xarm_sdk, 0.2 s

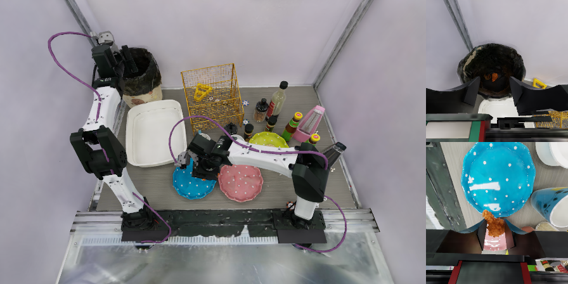R 174 54 93, 5 38 -92, 100 -2 4, 39. L 585 412 321, 95 23 -20, 24 -97 5, 75. Camera -119 17 849, 51 2 -86, -1 -100 -3
right.set_servo_cartesian([174.4, 53.6, 93.2, 177.4, -22.6, 90.0])
right.set_gripper_position(379)
left.set_servo_cartesian([585.5, 411.8, 321.2, 165.2, -78.3, 28.5])
left.set_gripper_position(725)

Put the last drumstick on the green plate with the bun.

right.set_servo_cartesian([195.6, 19.6, 121.4, 175.2, -24.9, 92.5])
right.set_gripper_position(0)
left.set_servo_cartesian([543.6, 396.5, 320.9, 159.3, -73.2, 36.2])
left.set_gripper_position(687)
